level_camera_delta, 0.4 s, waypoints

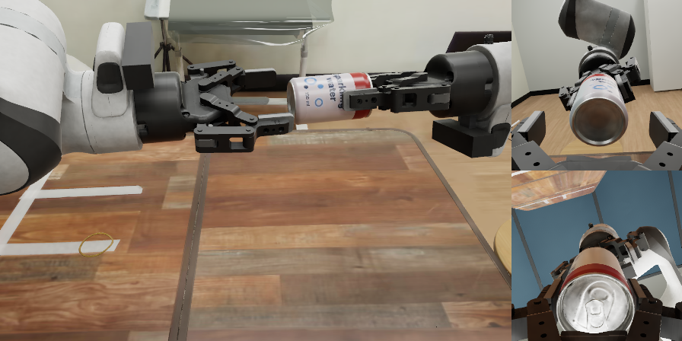R 103 211 461, -99 2 -14, 13 -26 -96, 50. L 21 207 449, 99 1 17, 16 16 -97, 85. Camera 465, -1 56 83, 100 2 0

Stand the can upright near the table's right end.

R547509496509497463460 L488499491499501499501
